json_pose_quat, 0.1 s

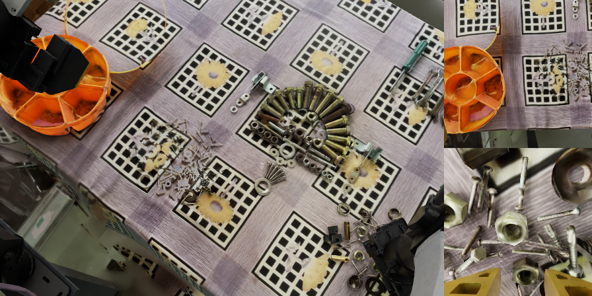R 383 -249 24, 0 0 -100, -49 -87 -1, 26. L 269 272 311, 47 0 -88, -2 -100 -1, 94. Camera 154 -91 749, 29 23 -93, 61 -79 0
{"right": {"position": [0.383, -0.249, 0.024], "rotation": [0.003, -0.968, 0.253, -0.001], "gripper": 0.026}, "left": {"position": [0.269, 0.272, 0.311], "rotation": [0.003, -0.970, 0.010, -0.241], "gripper": 0.094}}

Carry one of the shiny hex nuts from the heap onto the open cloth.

{"right": {"position": [0.381, -0.249, 0.018], "rotation": [0.001, -0.968, 0.253, 0.006]}, "left": {"rotation": [0.003, -0.970, 0.010, -0.242]}}
